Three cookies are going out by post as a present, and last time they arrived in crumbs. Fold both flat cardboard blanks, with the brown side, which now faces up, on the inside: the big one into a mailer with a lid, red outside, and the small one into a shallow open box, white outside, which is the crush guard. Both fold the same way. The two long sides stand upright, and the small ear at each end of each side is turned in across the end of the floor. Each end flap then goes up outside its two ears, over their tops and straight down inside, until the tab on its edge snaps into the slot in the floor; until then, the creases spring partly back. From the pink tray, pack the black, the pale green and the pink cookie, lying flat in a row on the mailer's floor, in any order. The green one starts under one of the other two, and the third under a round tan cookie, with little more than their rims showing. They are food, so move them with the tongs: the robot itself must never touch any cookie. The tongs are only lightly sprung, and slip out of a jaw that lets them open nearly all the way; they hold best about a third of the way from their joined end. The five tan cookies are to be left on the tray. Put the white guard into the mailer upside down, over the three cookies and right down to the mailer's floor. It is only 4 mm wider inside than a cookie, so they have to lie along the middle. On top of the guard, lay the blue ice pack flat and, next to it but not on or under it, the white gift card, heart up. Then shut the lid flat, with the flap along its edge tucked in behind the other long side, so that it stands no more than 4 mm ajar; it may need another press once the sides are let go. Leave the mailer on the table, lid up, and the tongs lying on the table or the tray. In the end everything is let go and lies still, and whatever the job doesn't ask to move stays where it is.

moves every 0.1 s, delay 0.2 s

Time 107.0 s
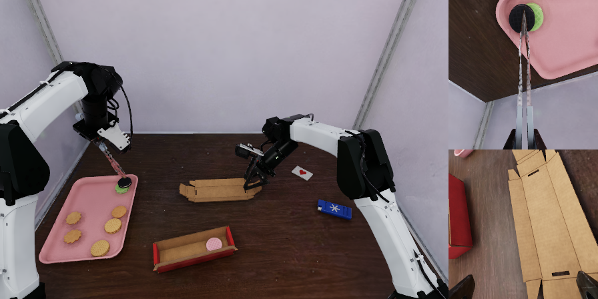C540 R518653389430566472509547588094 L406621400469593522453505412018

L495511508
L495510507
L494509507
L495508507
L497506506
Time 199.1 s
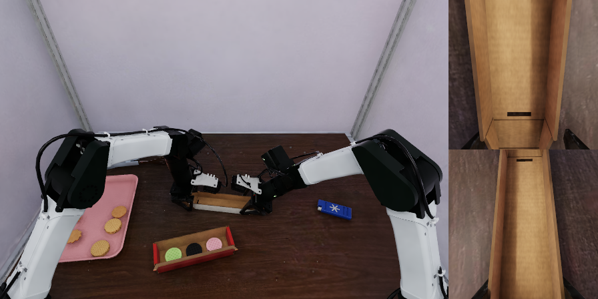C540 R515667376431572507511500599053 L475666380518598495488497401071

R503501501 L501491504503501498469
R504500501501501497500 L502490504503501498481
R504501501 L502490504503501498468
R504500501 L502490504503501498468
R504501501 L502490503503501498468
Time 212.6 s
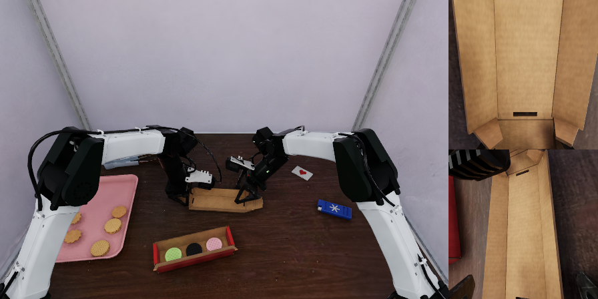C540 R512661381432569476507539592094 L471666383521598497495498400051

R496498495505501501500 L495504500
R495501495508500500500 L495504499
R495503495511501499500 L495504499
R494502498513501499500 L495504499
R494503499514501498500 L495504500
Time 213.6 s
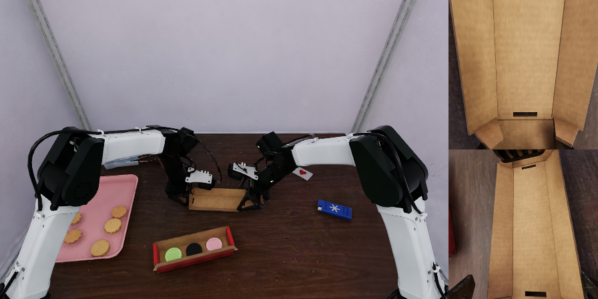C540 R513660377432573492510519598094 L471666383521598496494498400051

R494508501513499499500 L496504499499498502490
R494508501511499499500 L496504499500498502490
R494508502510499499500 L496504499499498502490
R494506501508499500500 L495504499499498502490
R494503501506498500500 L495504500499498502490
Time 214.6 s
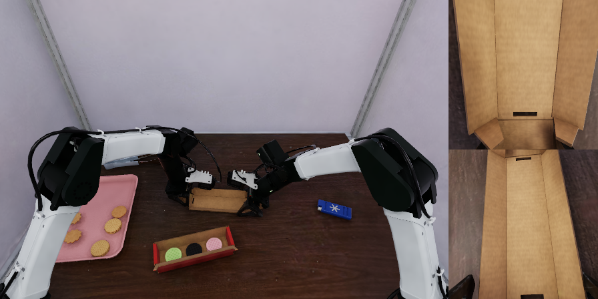C540 R513664377434575505511503599094 L471666383521598496494498400051

R496500501 L495504499499498502490
R496500501 L495504499499498502490
R497500501 L496504499499498502490
R498500500 L496504499500498502490
L496504499
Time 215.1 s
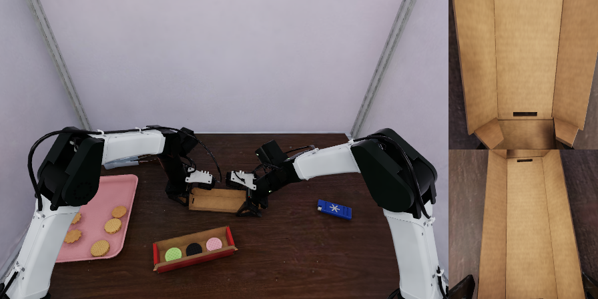C540 R512664377434575507510500600094 L471666383521598496494498400051

L496503499
R499504503 L496504499
R500508506 L496504499
R500508505 L496504499
R500509504 L496503499
R502509503498501500486 L496503499
R502507502498501500486 L496504499
R502506502498501500477 L496503499
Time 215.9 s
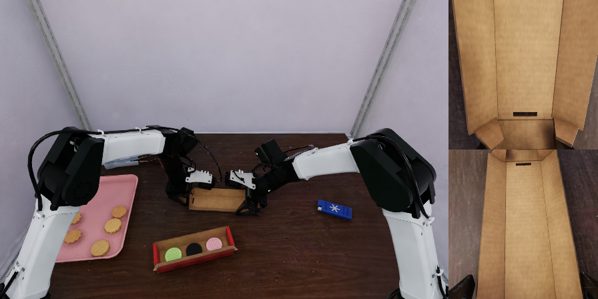C540 R511664378434574508509498600092 L471666383521598496495497400051

R502505501497501500485 L496503499
R502505501497501500475 L496504499
R503506503498501499483 L496503499
R503506504498502499489 L496503499
R503507501497501499500 L496503499
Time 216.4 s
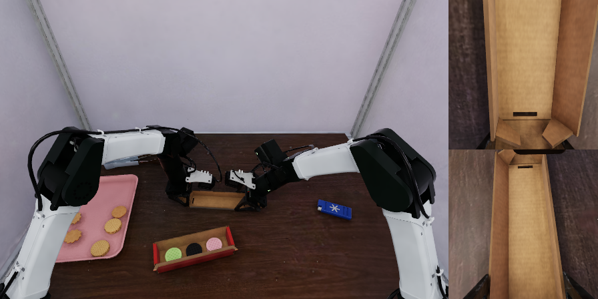C540 R511663379433574508509497600054 L471666383521598496495497400051

R503508500497501499500 L496504499
R503508500497501499500 L496503499
R503507500497501499500 L496503499
R503507500 L496503499
R503511500498501499506 L496504499500500502521
R503514500498501499506 L496503499500500502521
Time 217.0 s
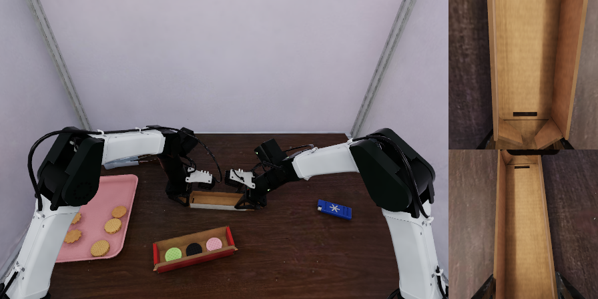C540 R511663379433574507509498600053 L471666383521598496496497400051

R503515499 L496503499500500502520
R500500500500500500500 L500500500500500500500
R500500500
L500499500
L500498499
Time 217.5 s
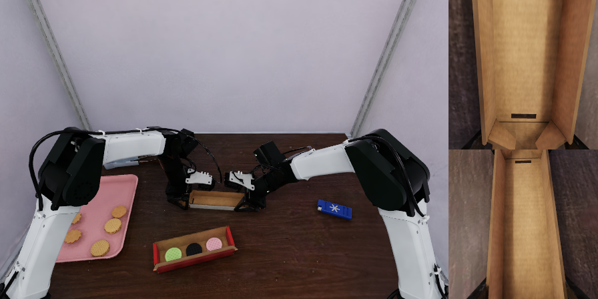C540 R510666379433574506508499600058 L471667382520598496496497400071

L499497499
L499496499
L499495499
L499494499
L499494498
L499494498
R501503501 L498484498502503500500
R501506502 L497475499504505500500
R501506502 L495464499504505500500
R501506502 L494453500504505500500
R501505502 L492447501504504499500
R502506501 L490441503505503498500
R502505501 L488445504504496495500
R502505500 L485449505501488492500
R502505499499500499491 L484455507499481490475
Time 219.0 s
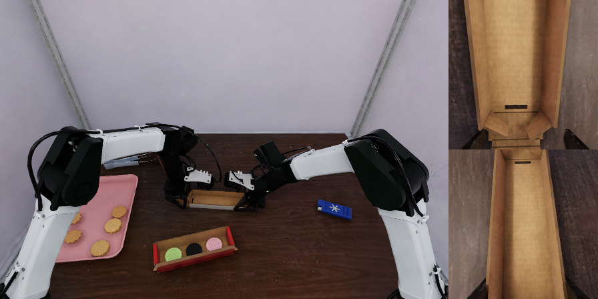C540 R510666379432573507508498600058 L469663381518598494494495400071

R502505498499500499491 L484462504496477488475
R502504498498500499494 L486469499494476487462
R502504498 L489471498494475485477
R502504497 L492470501496475484468
R502503498 L494468503496474484482
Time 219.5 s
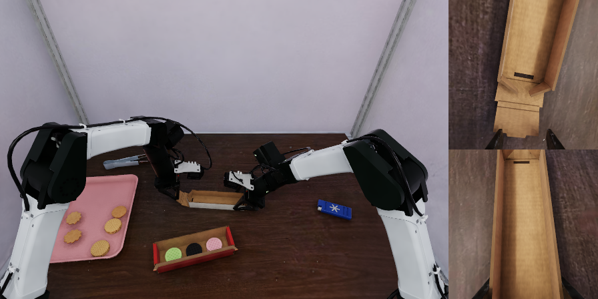C540 R510666380432573507508498600052 L462660382524597492516488402033

R502503498 L495468504497474484490
R502503498 L496469508498474484500
R502503498 L496472508498474483500
R502503498 L497473509498474483500
R502503498 L498475510499474483500
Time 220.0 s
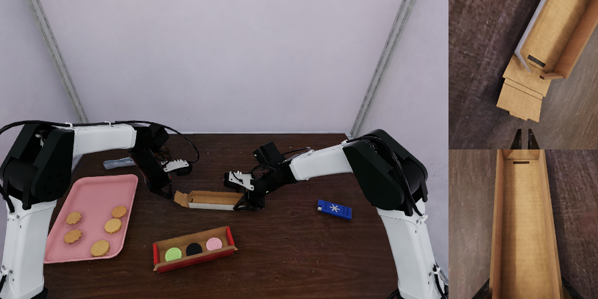C540 R510666379432573507507498600052 L457661380535593491543475413006

R502503498 L500476511499474484500
R502503498 L503477512500474484500
R502503498 L505477514500474483500
R501502498 L506478515500474483500
R501502499 L507478516500474483500
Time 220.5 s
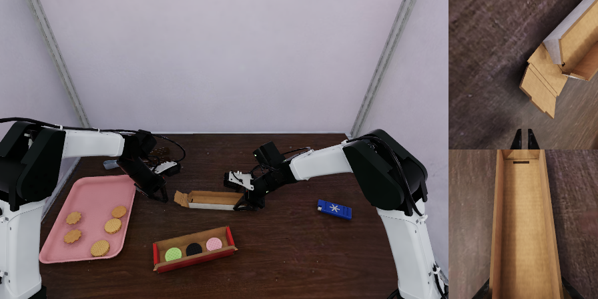C540 R510666379432573506507498600052 L454664379546589495565462434006

R501502499 L507473517503481486500
R501502499 L507473517504482487500
R501502499 L507477516503483488500
R501502499 L505478514503483488500
R501502499 L504481513502483489500
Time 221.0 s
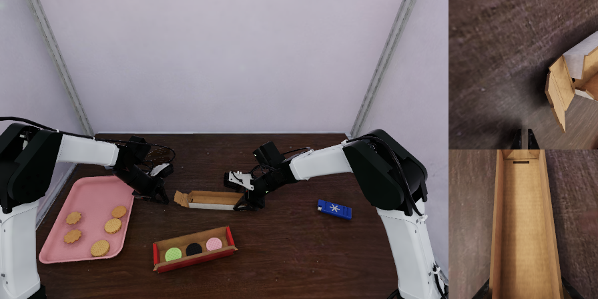C540 R510666379432573506507498600052 L455667380555584502576452456006

R501502499 L503484512501482489500
R501502499 L502486511501483490500
R501502499 L501486510502488492500
R501502499 L500486509502493495500
R501502499 L499486508503496497500
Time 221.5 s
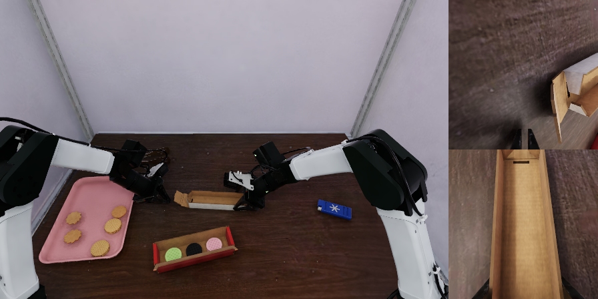C540 R510666379432573506507498600052 L456666381561578511578443474006

R501502499 L499486507504498498500
R501502499 L499486507504499498500
R501502499 L498486507505499498500
R501502499 L499487507505499499500
R501502499 L499487507504499499500
